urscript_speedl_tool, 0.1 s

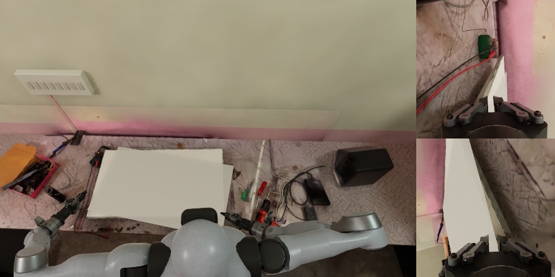R 38 1281 392, -76 44 48, 30 89 -34, 14. L -682 1267 509, 35 32 88, 9 -95 30, 10. Camera 1360, -2 83 55, 100 3 0

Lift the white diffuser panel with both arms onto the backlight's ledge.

speedl(in_tool([-0.001, -0.011, 0.000, 0.04, 0.01, -0.03]), a=5) # right
rq_move(255) # right
speedl(in_tool([0.000, 0.000, 0.000, 0.00, 0.00, 0.00]), a=5) # left
rq_move(218) # left
